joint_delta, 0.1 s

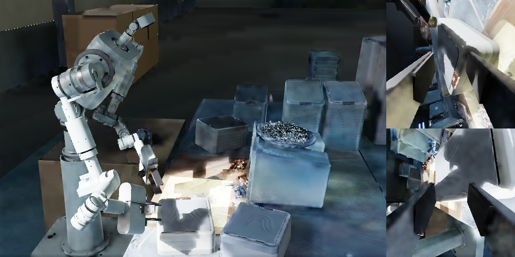R joints 151 -81 -7 -89 31 142 -47, 311 -539 150, 43 74 -52, 7 -60 -80, 44. L joints -106 -115 159 -79 45 25 76, 276 -310 125, 47 -81 -35, -18 30 -94, 43. Camera 570 -1774 921, -10 93 -34, 99 10 0

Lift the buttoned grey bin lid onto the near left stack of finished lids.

R506494609542495482583501 L504499503496500503499501
